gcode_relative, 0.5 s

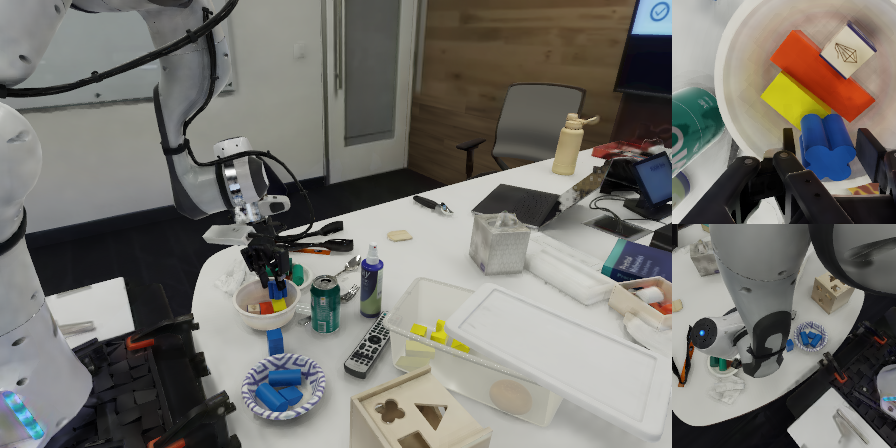R 439 269 67, 10 -25 -96, -37 89 -27, 50. Camera 142 -521 628, 46 77 -44, 86 -51 -1

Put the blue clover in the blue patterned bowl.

G91 G1 X-0.3 Y0.0 Z-0.4 A0.0 B0.0 C0.0 S50.0
